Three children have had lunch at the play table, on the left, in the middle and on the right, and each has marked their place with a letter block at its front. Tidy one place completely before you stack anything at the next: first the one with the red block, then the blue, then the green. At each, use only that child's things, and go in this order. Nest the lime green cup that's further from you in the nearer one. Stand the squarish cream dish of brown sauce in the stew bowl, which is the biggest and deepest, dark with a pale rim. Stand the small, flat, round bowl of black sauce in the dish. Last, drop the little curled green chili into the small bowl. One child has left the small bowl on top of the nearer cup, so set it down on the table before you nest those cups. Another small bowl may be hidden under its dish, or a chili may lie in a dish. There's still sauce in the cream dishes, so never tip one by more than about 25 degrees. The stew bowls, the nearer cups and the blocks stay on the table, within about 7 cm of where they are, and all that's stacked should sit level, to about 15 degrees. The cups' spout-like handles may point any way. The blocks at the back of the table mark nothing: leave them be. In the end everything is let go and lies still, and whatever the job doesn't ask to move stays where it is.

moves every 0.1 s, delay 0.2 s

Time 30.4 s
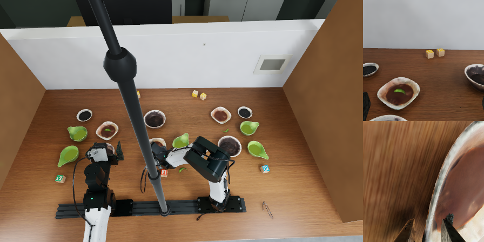C556 R478740359481584551468445577014 L420697352493508599600494507101

R504503497499500499492
R504504497499500499492
R503487498500500501492
R501469499501500503492
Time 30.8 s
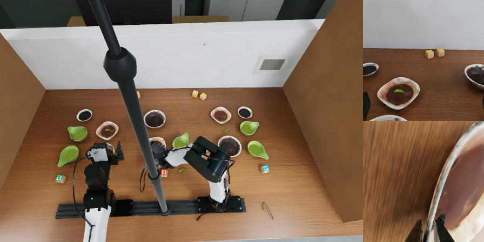C556 R478739360480583553469444577008 L420697352493508599600494507101

R499454508502503503492
R496447518502506502494
R491447533504510503495
R484440547508514506495
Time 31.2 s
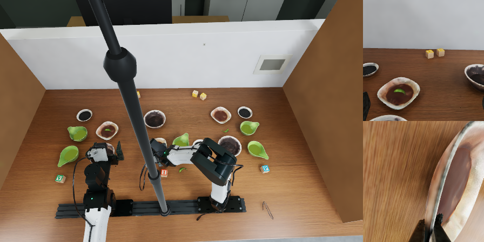C556 R479732360483585551468447578005 L420697352493508599600494507101

R484453553509515506495
R488475552507514503495
R495494544505513500495
R496499543504512499495
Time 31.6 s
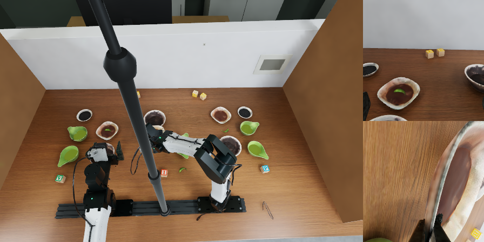C556 R475718372485582555479443579005 L420697352493508599600494507101

R494495545505512500495
R492492546506512501496
R494493540506511501495
R495495533506509500495
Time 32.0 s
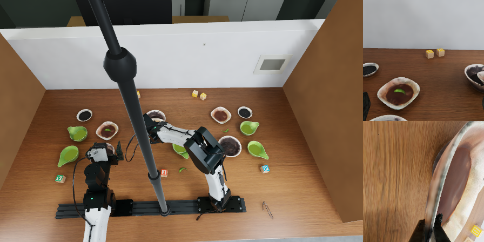C556 R473721385492583556486444581005 L420697352493508599600494507101

R496496528505508500495
R497495525505508500495
R498494522505507500496
R499492519505507500496
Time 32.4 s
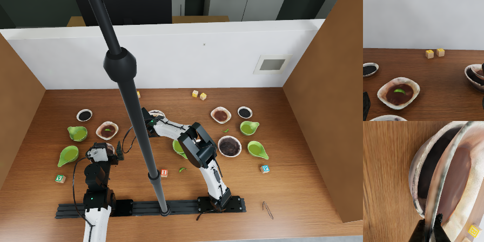C556 R471722394496582557491442581005 L420697352493508599600494507101

R500492516505506500496
R500494513505505500496
R500497510504504500496
R500499510504504500496
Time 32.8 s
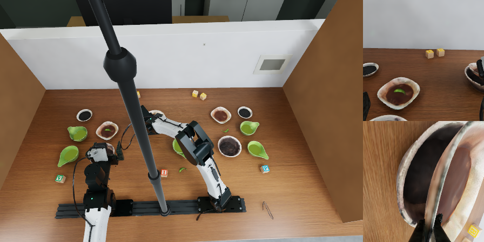C556 R471723397498581558493442581005 L420697352493508599600494507101

R499498510505503501496
R499495510505503501496
R500493508505503500496
R502494507504503500496
